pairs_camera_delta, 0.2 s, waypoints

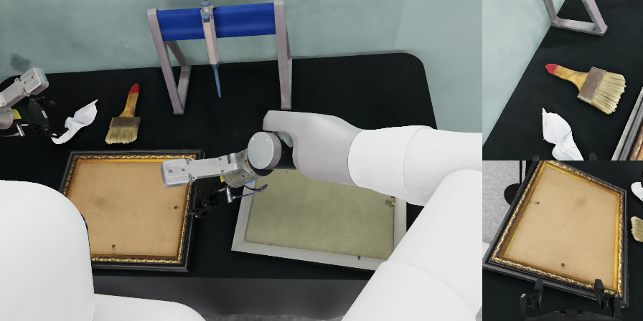R -101 65 876, -64 32 70, -19 -95 26, 69. L -453 -105 1047, 42 -8 91, 48 87 -14, 68. Camera 875, -14 -51 -85

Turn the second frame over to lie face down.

R: position x=-3 y=+1 z=-5 rotation rx=+2.3 ry=-0.5 rz=-6.6 grip=-1 | L: position x=+2 y=+7 z=-8 rotation rx=+3.3 ry=+0.4 rz=+9.2 grip=+1
